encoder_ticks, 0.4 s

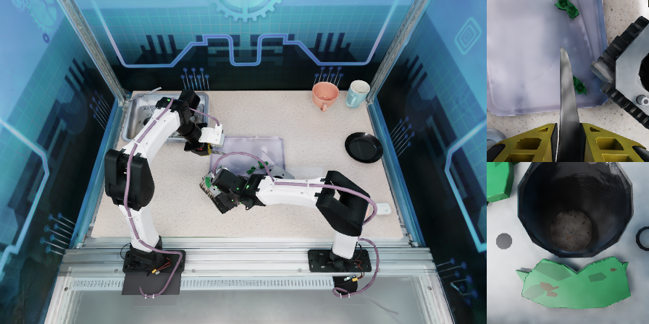R joints 64 104 66 -25 11 20, 214 61 66, 36 32 -88, 66 -75 0, 76. L joints -17 109 96 -69 23 81, 354 131 151, 1 -40 -92, -98 16 -8, 17. Camera -169 2 960, 50 1 -86, 0 -100 -1
2775,3233,2804,1759,2175,2279,76,1858,3285,3137,1264,2306,2970,17

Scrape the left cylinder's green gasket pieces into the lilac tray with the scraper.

2775,3237,2798,1743,2174,2278,46,1858,3287,3148,1223,2300,2969,0
